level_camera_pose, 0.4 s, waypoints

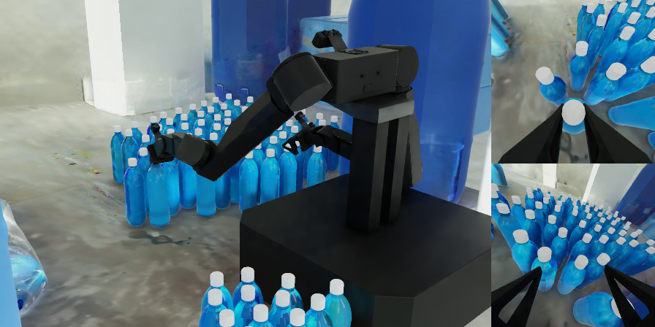R 183 644 2031, -61 32 72, 67 -28 69, 99. L -330 682 1903, -45 62 65, 82 0 57, 29. Camera 954, 0 34 94, 100 0 0
R546661758439532572567472569099 L418670726455562565582500557029

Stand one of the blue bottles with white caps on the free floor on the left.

L416664727453558567582500557000
